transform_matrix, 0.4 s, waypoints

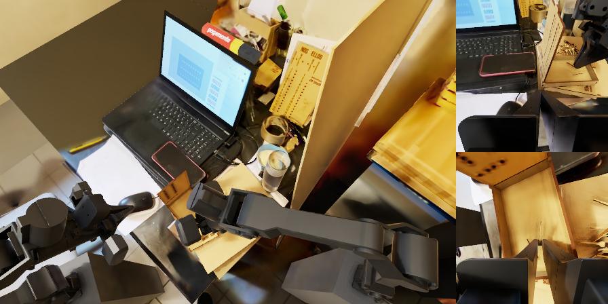R 158 34 95, 17 47 -86, 45 -82 -36, 4. L 164 199 183, 51 -62 -60, -78 -63 0, 0. Camera 7 -29 791, 44 -1 -90, -2 -100 0
right matrix: 0.877 0.449 0.171 0.158 0.326 -0.818 0.474 0.034 0.353 -0.360 -0.864 0.095; gripper: 0.004
left matrix: 0.373 -0.777 0.507 0.164 -0.466 -0.629 -0.622 0.199 0.802 -0.004 -0.597 0.183; gripper: 0.000

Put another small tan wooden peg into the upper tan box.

right matrix: 0.877 0.448 0.171 0.157 0.326 -0.818 0.474 0.031 0.353 -0.360 -0.864 0.105; gripper: 0.030
left matrix: 0.373 -0.777 0.507 0.164 -0.466 -0.630 -0.622 0.199 0.802 -0.004 -0.597 0.183
